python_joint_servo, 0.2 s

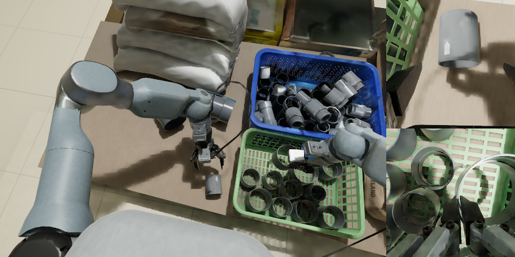R joints 59 31 -129 101 31 -4 -45, 368 -329 129, -5 21 -98, 99 17 -1, 4. L joints 156 74 -82 -78 -22 -37 50, 309 -37 89, -52 -30 -80, -23 95 -20, 88. Camera 107 -6 1026, 36 7 -93, 18 -98 0
right.servo_j([1.022, 0.537, -2.252, 1.756, 0.549, -0.064, -0.777])
right.gripper.move(0.004)
left.servo_j([2.729, 1.296, -1.428, -1.354, -0.391, -0.639, 0.869])
left.gripper.move(0.088)

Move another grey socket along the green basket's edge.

right.servo_j([1.022, 0.536, -2.251, 1.756, 0.549, -0.064, -0.778])
right.gripper.move(0.000)
left.servo_j([2.731, 1.300, -1.431, -1.350, -0.391, -0.639, 0.870])
left.gripper.move(0.087)
